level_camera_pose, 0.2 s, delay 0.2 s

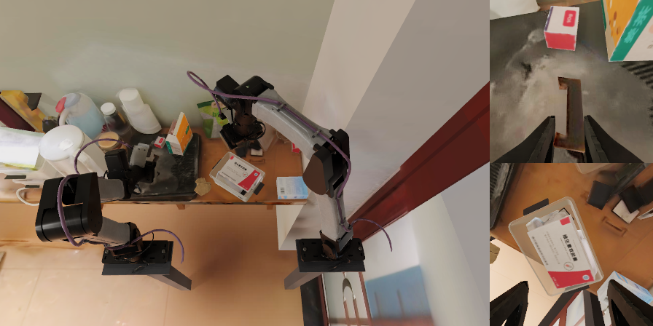R -11 709 483, -11 99 10, 84 4 55, 60. L -341 867 491, 18 65 74, 97 -2 -22, 21. Camera 922, 1 87 50, 100 -1 0
R497677371489599510584504555060 L415717373518565574597498478021

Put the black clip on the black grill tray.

R496683379485598510557500582061 L415718372517565574598498478037
